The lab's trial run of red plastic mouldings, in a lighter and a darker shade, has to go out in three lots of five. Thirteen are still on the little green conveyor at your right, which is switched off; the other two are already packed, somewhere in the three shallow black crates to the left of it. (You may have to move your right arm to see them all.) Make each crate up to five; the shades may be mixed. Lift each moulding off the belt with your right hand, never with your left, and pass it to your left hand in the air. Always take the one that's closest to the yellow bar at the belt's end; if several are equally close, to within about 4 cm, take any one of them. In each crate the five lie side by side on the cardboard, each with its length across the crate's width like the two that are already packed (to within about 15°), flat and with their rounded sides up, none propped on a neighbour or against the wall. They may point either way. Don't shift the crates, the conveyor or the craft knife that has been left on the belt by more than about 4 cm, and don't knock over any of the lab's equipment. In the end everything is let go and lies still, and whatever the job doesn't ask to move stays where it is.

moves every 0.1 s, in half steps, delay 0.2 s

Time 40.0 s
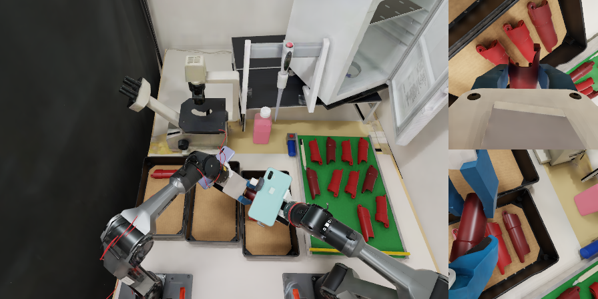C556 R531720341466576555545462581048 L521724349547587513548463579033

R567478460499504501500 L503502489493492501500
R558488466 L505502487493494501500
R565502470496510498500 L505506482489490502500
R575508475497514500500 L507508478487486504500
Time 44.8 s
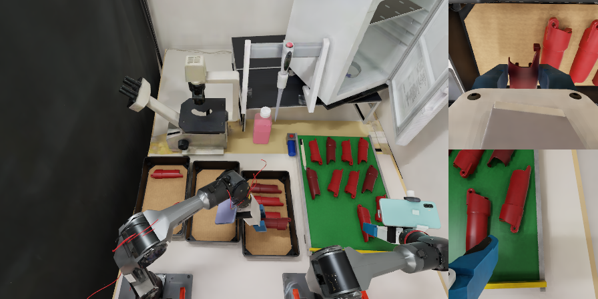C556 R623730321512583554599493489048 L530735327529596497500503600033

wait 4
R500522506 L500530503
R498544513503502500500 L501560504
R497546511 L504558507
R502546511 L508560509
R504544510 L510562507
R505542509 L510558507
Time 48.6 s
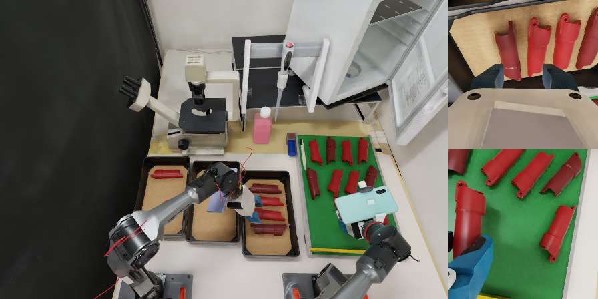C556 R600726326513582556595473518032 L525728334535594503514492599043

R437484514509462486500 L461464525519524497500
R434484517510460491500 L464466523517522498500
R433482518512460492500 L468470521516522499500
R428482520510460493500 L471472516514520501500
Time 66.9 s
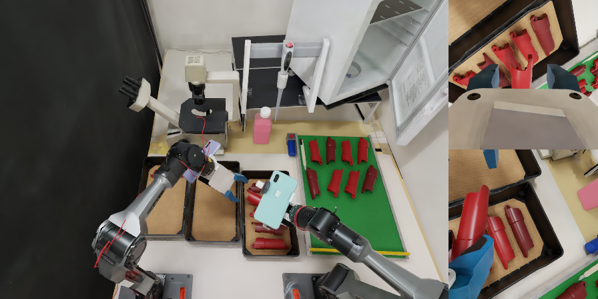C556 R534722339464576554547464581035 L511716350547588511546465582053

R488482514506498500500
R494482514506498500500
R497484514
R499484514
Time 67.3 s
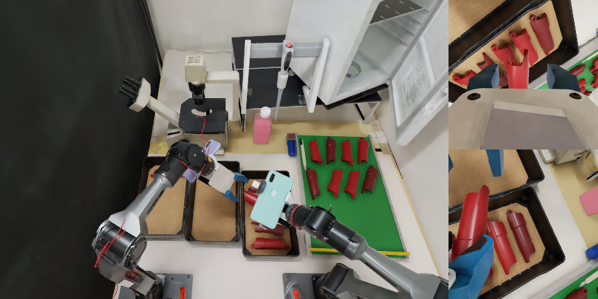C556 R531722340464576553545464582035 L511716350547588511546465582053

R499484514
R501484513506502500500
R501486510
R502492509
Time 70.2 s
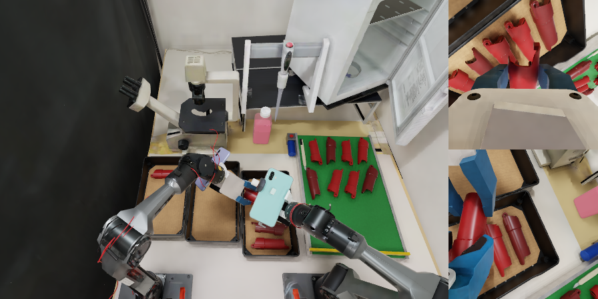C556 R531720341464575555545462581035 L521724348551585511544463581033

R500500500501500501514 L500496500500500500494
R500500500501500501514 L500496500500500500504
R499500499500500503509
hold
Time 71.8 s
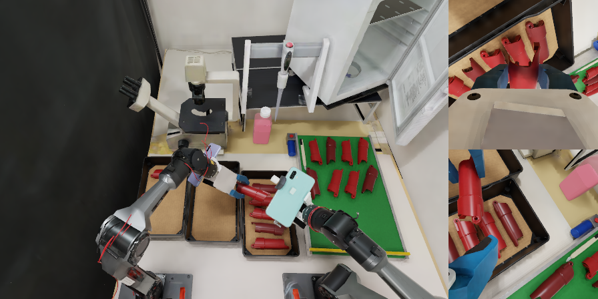C556 R542715340467573560558465574048 L514723355549586514536465587033

R546512520495528510500 L435514554493478507500
R548510526495532513500 L433516557491476508500
R539508524495526510500 L444514546493482507500
R543510526495528510500 L443518547493482507500
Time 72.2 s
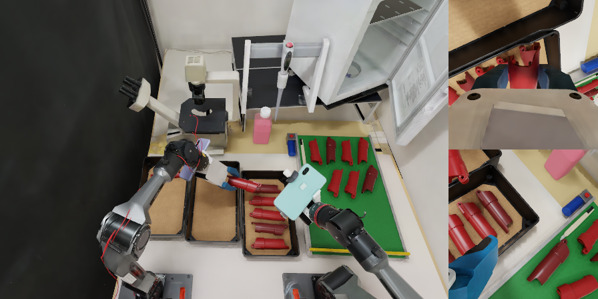C556 R551717343474573563571470564048 L505724363545588516527470592033

R550516530494532511500 L438522551491480505500
R561522536491540514500 L435526554490478507500
R563526539489542515500 L433528554490478507500
R565530541488540516500 L440526547490482507500
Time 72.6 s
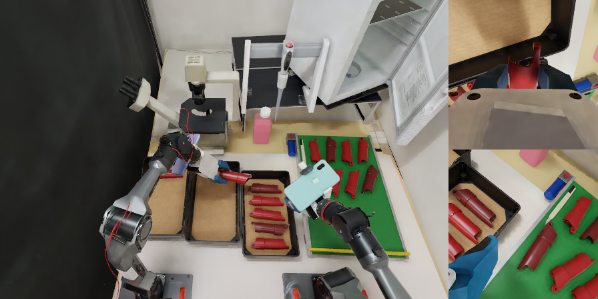C556 R559717347481572566583476550048 L497727370541590516517475595033

R568532541489540518500 L444526543490484507500
R563530539491538517500 L453522535493486507500
R556528538492534515500 L461520525494490505500
R545522532494528514500 L468516519496492504500
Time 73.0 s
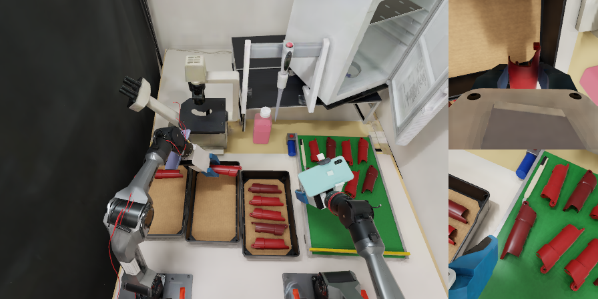C556 R570723353490576564594486530048 L489731378537591516508480598033

R537516528495522513500 L475510515497494503500
R529510525495516510500 L480508510
R526508522498514507500 L483506508
R520506519498512507500 L484506506
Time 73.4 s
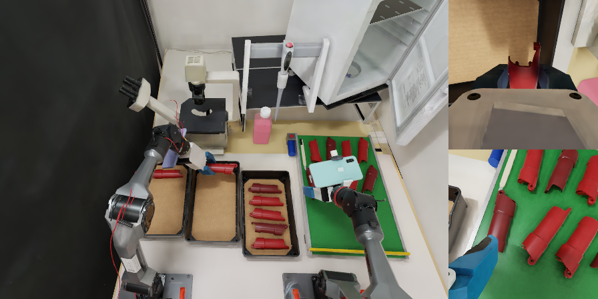C556 R578728357495578562599494516048 L485733381536592515505483598033

R518506516500510506500 L486504508
R516506515498508507500 L486504508500498503500
R515504513498508504500 L487504507
R514504515498508504500 L486506505
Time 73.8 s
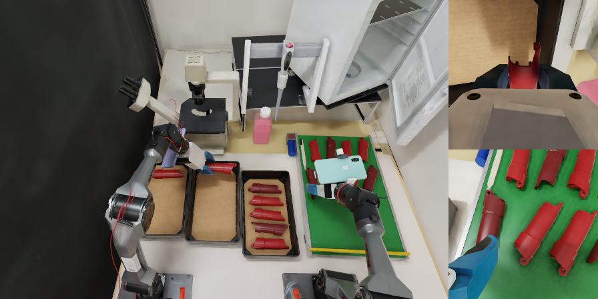C556 R581729359496579561600497510048 L484733382535592515504483598033

R512504513498508504500 L486506505499498501500
R509502510498506504500 L486504505
R505498509 L487504504
R501498507 L490502504
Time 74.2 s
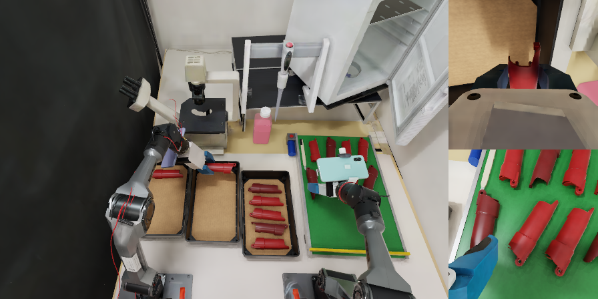C556 R583730360497580561600498507048 L484733382535593514504483599033

R500498506 L490502504
R501498504 L490502504
L491502502
L496502501
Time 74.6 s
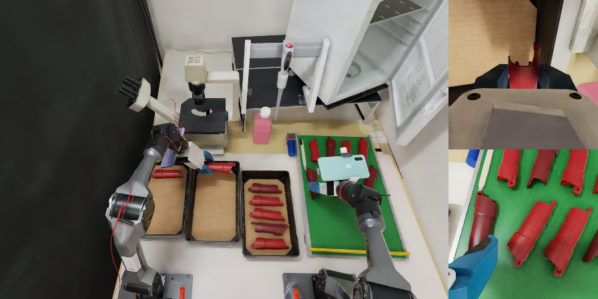C556 R584730361497580561600499506048 L483733382535593514503484599033

hold
R497502497
R497502497
R497502497
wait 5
R500522506501502501500 L499530501493500501500
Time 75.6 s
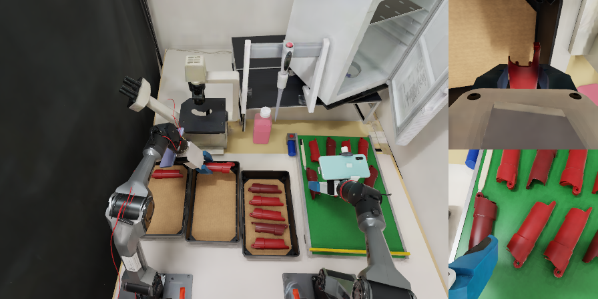C556 R584730361497579561600500505048 L483734382535593514503484599033

R500542511501506501500 L499560501487500501500
R500544511501506501500 L499564501486500502500
R500544511 L499564501484498501500
R499542514 L501558504486498499500
R499538514 L501548504487498498500
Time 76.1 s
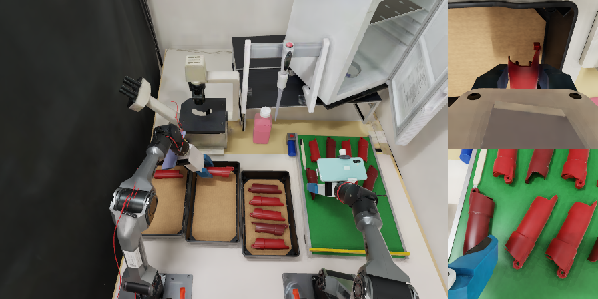C556 R583735362498580560600501503048 L482742382533594508503491600033

R500532511 L503540503489500500500
R501518507 L504524502493500498500
R501512507 L506512500
R501506504 L506502497
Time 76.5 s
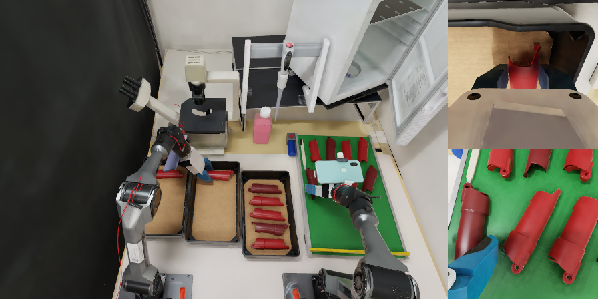C556 R583741363498580560600502502048 L482751383532595501503498600033

R500504503 L506498500
R501504501501500499494 L506498500497500497514
R501504501501500499494 L504498499497500497509
R501502501501500499488 L506498497
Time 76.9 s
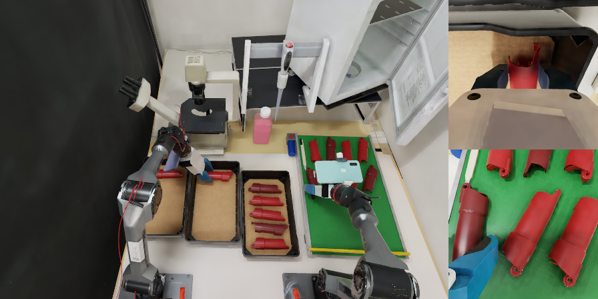C556 R583742364498580560600502502047 L482752383532595500503499600035

R500502500501500499488 L504498496
R500500500501500499488 L504498499
R500500500500500500488
R500500500500500500488
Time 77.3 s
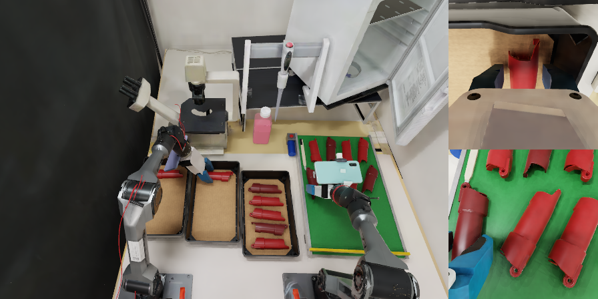C556 R583742364498579561600501502033 L482752383533594500503499600042

R500500500500500500494
R500500500500500500494
R500482497500500500494 L500486500506500500500
R500466494500500500504 L500472500508500500500
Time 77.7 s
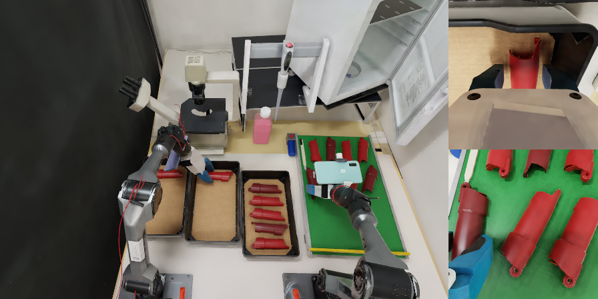C556 R583742364498579561600501502032 L482752382533594499503500600042

R493440487500496500500 L501444499516500499500
R488422481502492496500 L500420503524498500500
R471426475503484492500 L506408495527502500500
R457440469503478489500 L512408489527504500500
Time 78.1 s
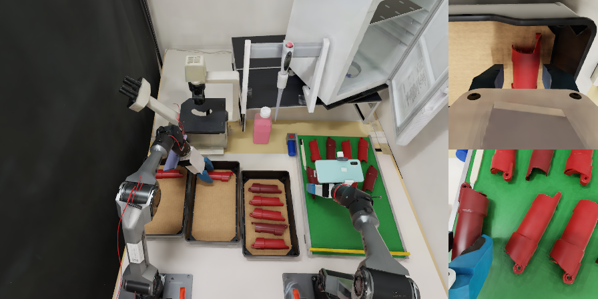C556 R582737363497579561600501503032 L482747381534594502503497600042

R466462475502480490500 L513434491520506501500
R460472474503476489500 L524446478518510502500
R450474475503472486500 L533452465517516504500
R454478477503474486500 L531460463514514503500
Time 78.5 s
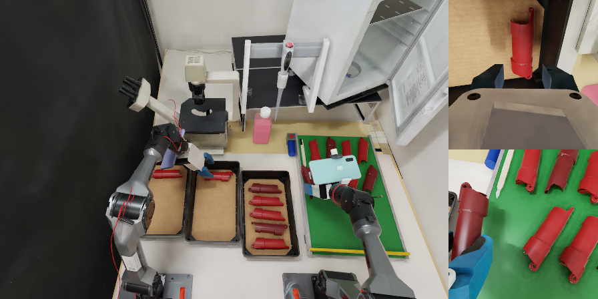C556 R576729359494578562599497514032 L484734380535593512504486599042

R453482473503472486500 L537460460515518502505
R449482471503470486500 L539460453517520504505
R459486476503474489500 L533468462515518502500
R456488473505472487500 L538468459515520502500
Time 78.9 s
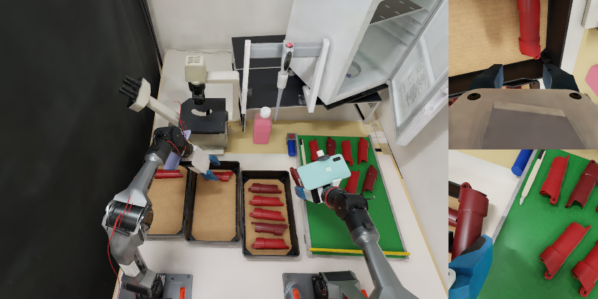C556 R567726356489577563595489530032 L490727373537592514513480597045

R447486470505468485500 L541468456518522502500
R461488476505474487500 L532476467515516502500
R460488474503474486500 L533476465514518501500
R453486473505468485500 L536478462514520501500
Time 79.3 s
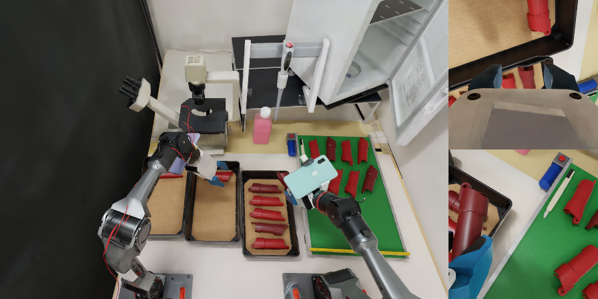C556 R557724352482576563587483546032 L497723365538591515524475594046

R439486469506462483500 L540478455515522502506
R435482470508460482500 L543480455515522502506
R439480475508462485500 L535484465514520501505
R447480481509466486500 L527488473511516500500
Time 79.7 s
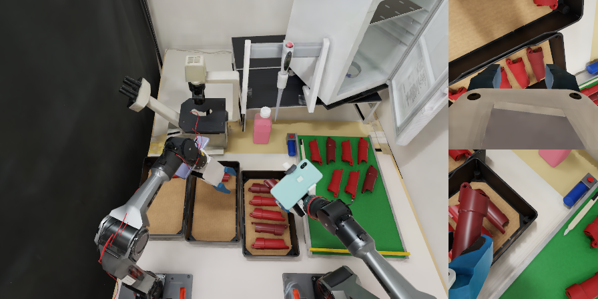C556 R547724347475576559574476563032 L503720358540591514534471589050

R458486484508472488500 L521490481510512502500
R478490493505484490500 L513492491508506500500
R485492495503488489500 L509494495508504500500
R485492495503490492500 L504494499508504500500
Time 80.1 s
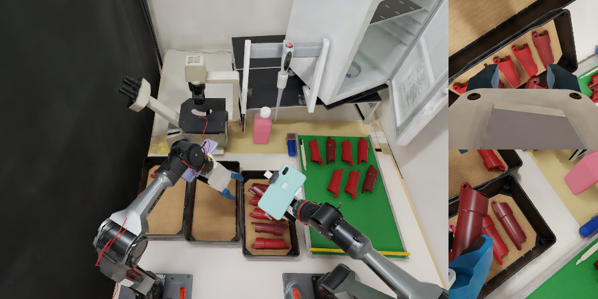C556 R537722343468576557559469575032 L508718352541590513542469585053

R485492495503490492500 L506494500508504500500
R487492498503492492500 L506494500508502500500
R492492500505492493500 L506494500508502500500
R492492500505492493500 L504494502508502500500
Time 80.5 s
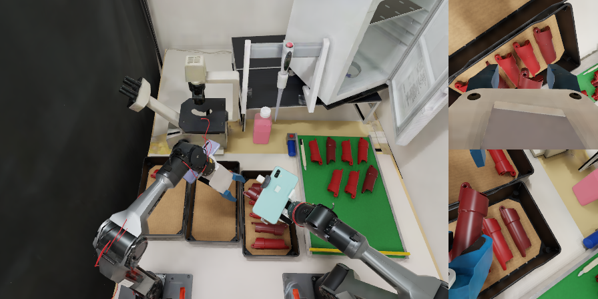C556 R534722342466576555552466578032 L509718351541590513544468584053

R492492500503492494500 L504494502507502499500
R492492500503492494500 L504494502506502500500
R497492503503496494500 L503494503506502500500
R501492504503498494500 L503494503506502500500
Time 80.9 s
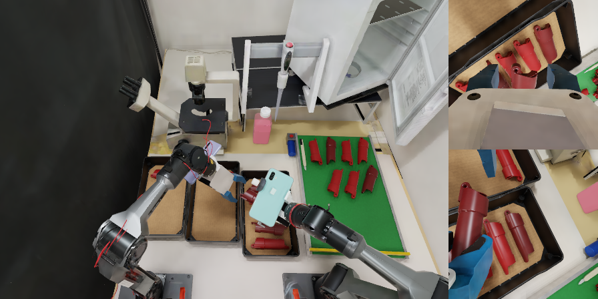C556 R531721340465576554548465581032 L509718350541590513545468583053

R505492506 L501494504506500500500
R507492507 L501494504506500500500
R507494507 L503494503506500500500
R508494509 L501494504506500500500
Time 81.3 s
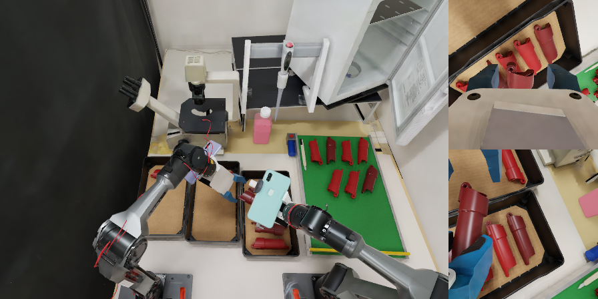C556 R530721340465576554545464581032 L509718350541590513546468583053

R507494507 L500494506
R504496504 L500496506
hold
hold
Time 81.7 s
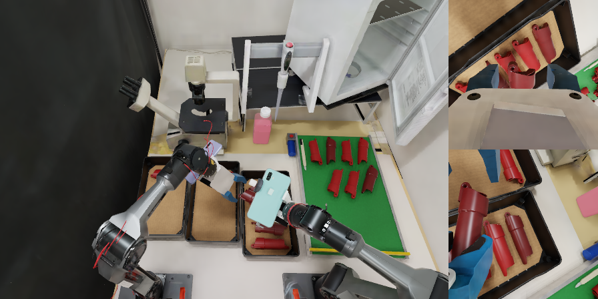C556 R530720341466576555545463581032 L509717350541590514546466582053

hold
hold
hold
L520516495501498499500
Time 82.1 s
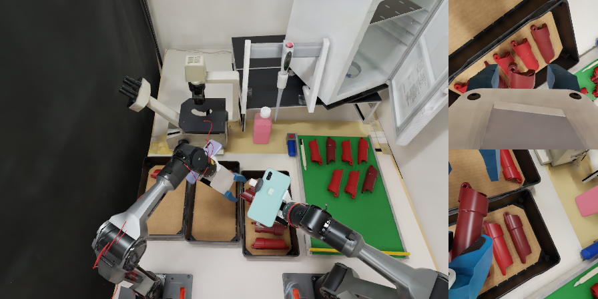C556 R531720341466576555545462581032 L510717351541590515546465582053

L539532492501496499500
L546536491
L544532492
L534528493
L527528494
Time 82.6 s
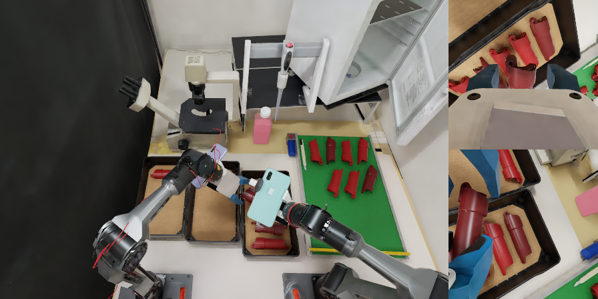C556 R531720341466576555545462581032 L515720349542589517544463582053

L516524496
L507522499
L503518500
L500516500
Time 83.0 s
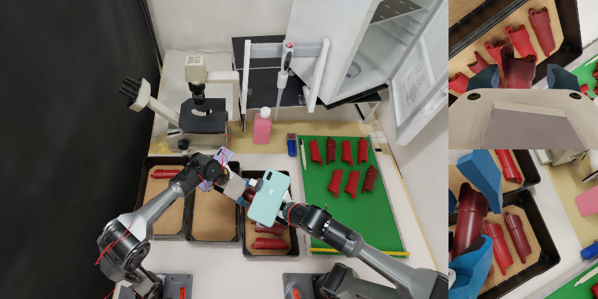C556 R531720341466576555545462581032 L520722348542589518544463582053

L500516500497500503494
L500516500499500501494
L500514500500500503488
L500508500500500503488
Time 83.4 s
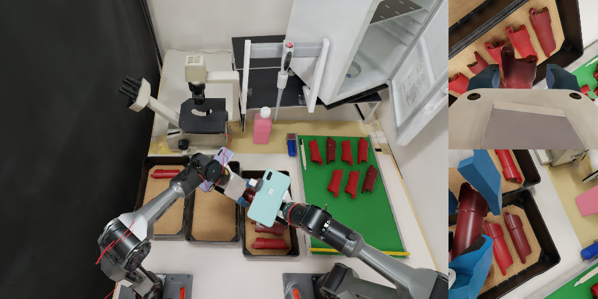C556 R531720341466576555545462581032 L520723348542589517544463582050

L500502500500500500488
L500498500500500500488
L499498501500500500488
L499498501500500500494
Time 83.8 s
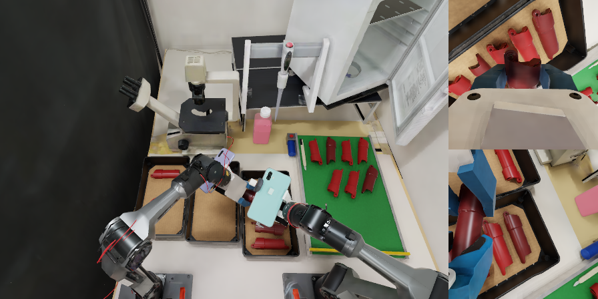C556 R531720341466576555545462581032 L520724348541590517544464582036

L499498501500500500494
R500500500500500500514 L499498501500500500494
R500500500500500500514 L500498500500500500504
R500500500500500500509
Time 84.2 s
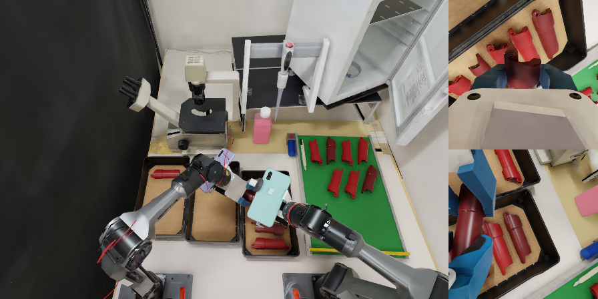C556 R531720341466576555545462581034 L520724348541590517544464582036

hold
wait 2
R512492489
R522484480
R541476473499504501500 L487500507499496501500
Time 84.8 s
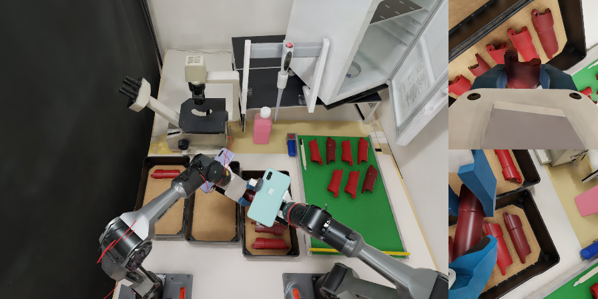C556 R531720341466576555545462581045 L520724348541590517544464582036

R551472470498508504500 L474500513496492501500
R555480482500516508500 L449502525494484503500
R558488498500526511500 L431502534493476504500
R547500503500522508500 L441502524493480504500
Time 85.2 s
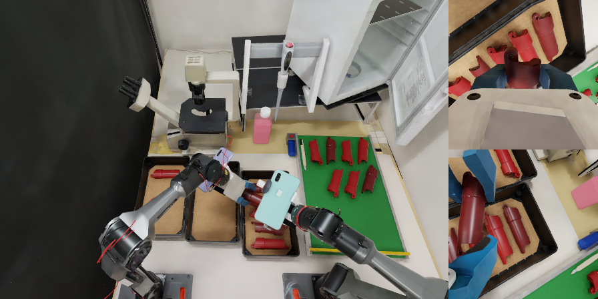C556 R536716338467576556548463579045 L518724349540590517543465583036

R548508508497528508500 L437504523490478504500
R553512514497532511500 L428508525488476505500
R545510513498528510500 L438506522490480504500
R547510516500532511500 L438510522490478504500
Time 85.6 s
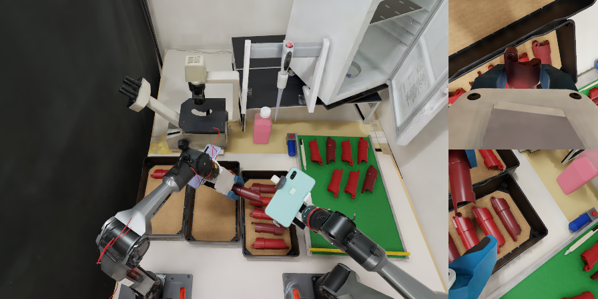C556 R544715339471574561561465571045 L508725355536592518533470589036

R550508522499536514500 L435514524488478505500
R560508529501544516500 L432520527487476507500
R564508531501544516500 L432524527487476507500
R561510531501544516500 L440526523487480507500
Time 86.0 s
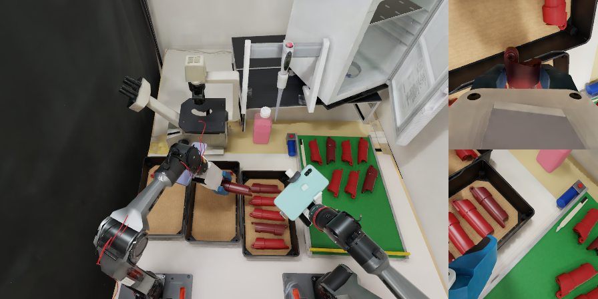C556 R553717342479573565575470558045 L498727359532593517522475594036

R565510532501544516500 L447524519488482505500
R561512531499546517500 L455522517487484504500
R561516531498546515500 L461520514489486502500
R561518531495546515500 L467518511490488504500
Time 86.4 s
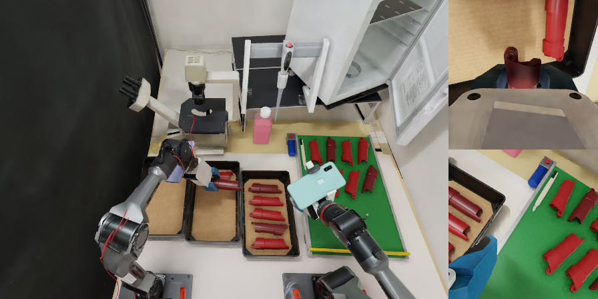C556 R564717347491572569590475537045 L488730363527595514512482598036

R565522532497546514500 L471516507491490502500
R569520534497544514500 L477514505493492501500
R568516538499544514500 L480512505494494503500
R571516538499544514500 L486508502496496501500
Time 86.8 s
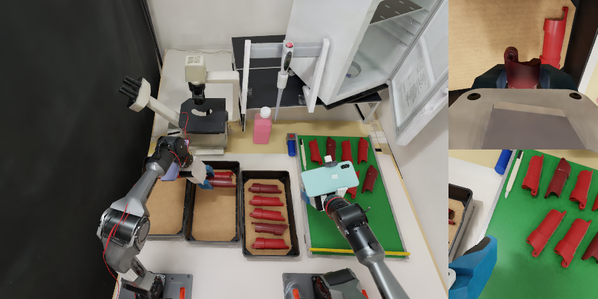C556 R575720351504574568598483512045 L483733366525596512505486599036

R568518541499546517500 L492506500
R568518538499544517500 L493504498
R559514535501538516500 L494504497
R547512530501530513500 L496504496497498500500
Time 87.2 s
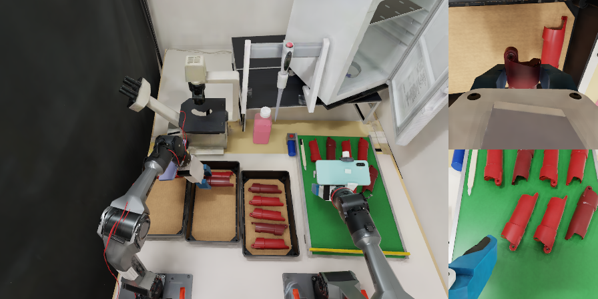C556 R587725356516577562599490488045 L481734367525596511503488599036

R537510526501524510500 L497504497
R530508521502520509500 L499504496
R525506518504518507500 L499502496
R521506516504514507500
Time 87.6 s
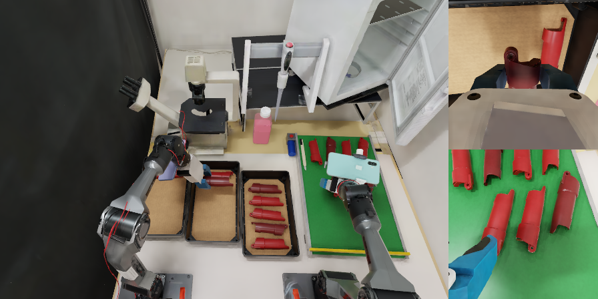C556 R595728360521579558596495472045 L481734367525596511503488599036

R519504515503512506500
R519502515503510503500
R515502513504510504500
R515502513504510504500
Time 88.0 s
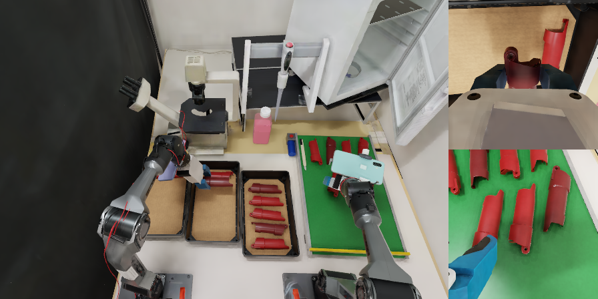C556 R598730361524580556593497464045 L481734367524596510502489599036

R515500511503508503500
R508498509503506503500
R505496506
R503498506
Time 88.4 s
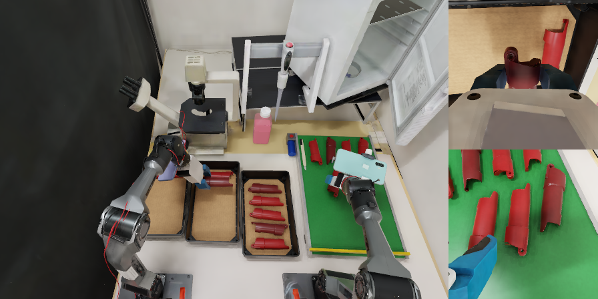C556 R600730363525580555592499461045 L481734367524596510502489599036

R503498506
R501498504
R501498504
hold
hold
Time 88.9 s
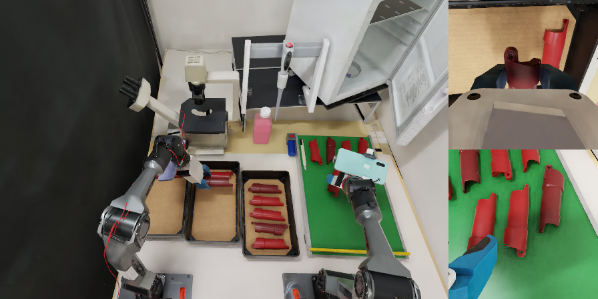C556 R601730363525580555591499460045 L481734367524596510502489599036

hold
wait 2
R501520504 L501530501490500501500
R504540510501502501500 L500560503482500501500
R502546509 L501562504482500501500
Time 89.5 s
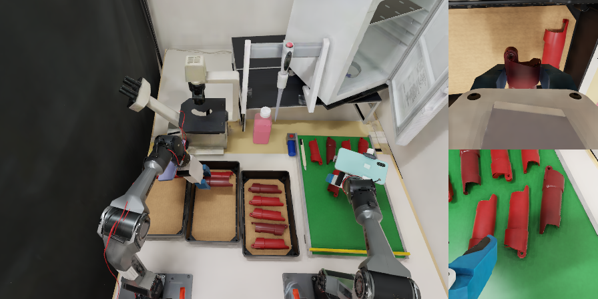C556 R601730364525579556591500459045 L481735367524597510502489599036

R506548503 L501558507486502499500
R507546502 L504552510489502500500
R507540502 L504544513
R507536502 L505536514
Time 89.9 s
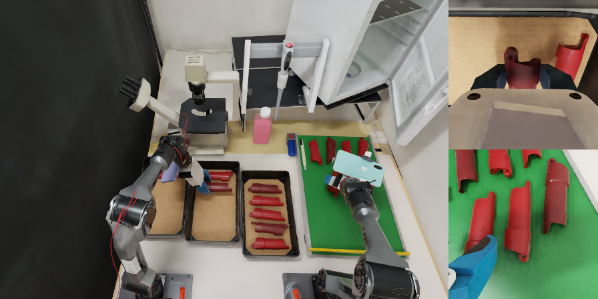C556 R600736366524579556591503458045 L480746366523597499501501600036

R504524499 L505520517
R503516497 L505512517506502497500
R503510494 L505506512506502497500
R503510494 L502504509
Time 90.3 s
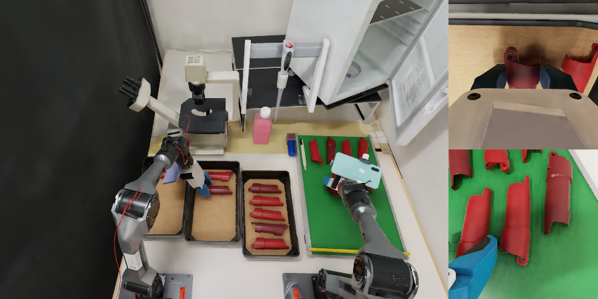C556 R601741367524579557590503457045 L480751366523597495502505600036

R502508493497496497494 L503502506504502499514
R502508493496496498494 L503500506503502500509
R503508492496498498488 L502500509
R500508492496498498488 L504500507
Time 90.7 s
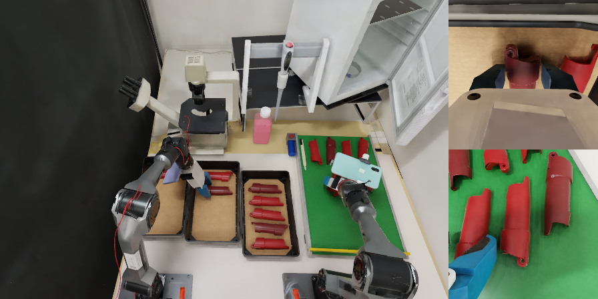C556 R601741367525579557590503457042 L480752366523597495502504600043

R499506493499498499488 L502498509
R500506494499498499488 L501498507
R500506494497500500494 L501498507
R500506494497500500494
